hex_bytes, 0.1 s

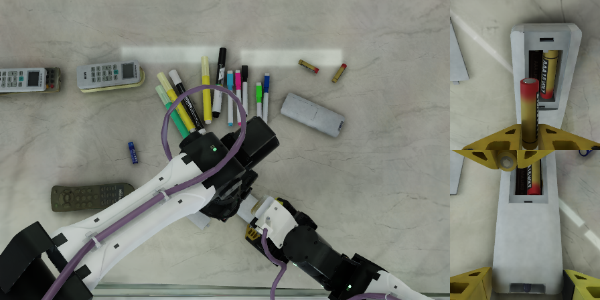R 58 833 35, -57 67 48, 64 -1 77, 44. L 0 790 69, 13 98 -12, 64 1 77, 9. Camera 847, -1 98 20, 100 1 0

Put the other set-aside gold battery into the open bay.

800800800800800800A2B80580C82C800800800F77
